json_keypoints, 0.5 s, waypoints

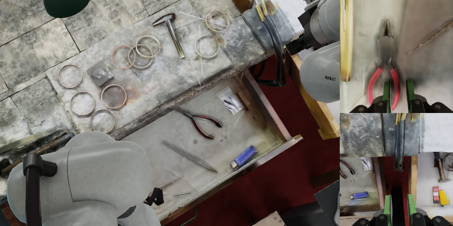R 384 -338 129, 18 0 -98, 0 -100 0, 24. L 297 184 -193, 7 -1 -100, 98 17 7, 23. Camera 157 136 1275, 20 -11 -97, -49 -87 0
{"right": {"points": [362.5, -338.1, 247.3, 383.7, -316.3, 129.2, 383.7, -359.9, 129.2]}, "left": {"points": [288.6, 184.9, -72.8, 318.1, 187.6, -191.1, 275.9, 180.2, -194.0]}}

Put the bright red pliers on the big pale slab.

{"right": {"points": [362.6, -338.1, 247.3, 383.8, -316.4, 129.2, 383.8, -359.9, 129.2]}, "left": {"points": [291.0, 178.7, -44.9, 309.7, 180.2, -163.9, 290.0, 176.8, -165.3]}}
